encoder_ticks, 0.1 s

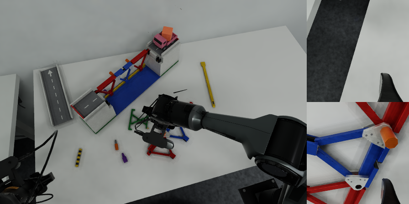R joints 45 115 -81 -17 55 -90, 329 -46 63, 20 -9 -98, 59 81 4, 31. L joints 20 63 -32 -6 39 8, 224 364 124, 39 11 -92, 27 -96 0, 37. Camera 98 54 740, 41 -11 -90, -26 -97 0
2559,3362,1125,1858,2673,1020,31,2277,2763,1679,1977,2496,2134,37

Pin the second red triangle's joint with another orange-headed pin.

2620,3364,1113,1758,2650,1070,32,2277,2763,1679,1977,2496,2134,37
